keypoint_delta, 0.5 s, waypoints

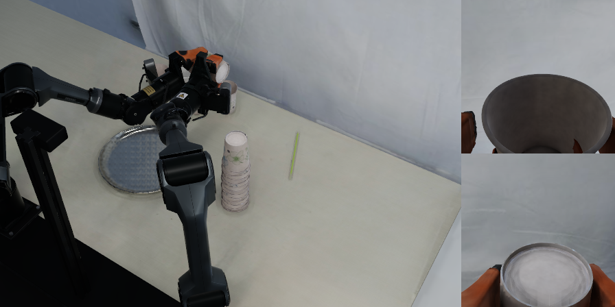R -31 898 1133, 46 7 89, -2 100 -7, 56. L -66 905 1155, 79 -14 60, -10 -99 -11, 84. Camera 1215, 0 72 69, 100 0 0

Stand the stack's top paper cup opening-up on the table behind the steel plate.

R500499500500512499500491500 L504495504502522502499477497
